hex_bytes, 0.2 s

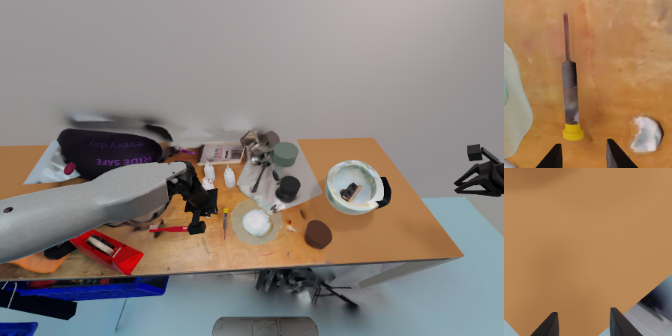R 634 445 315, -30 93 23, 62 1 79, 28. L -140 565 293, 23 97 2, -97 23 -5, 25. Base. Head 0 48. Camera 657, 0 75 66, 100 0 0

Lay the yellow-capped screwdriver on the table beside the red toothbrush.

800800800800800800AEC7ED80782D7F97F97FCB86800800800800800
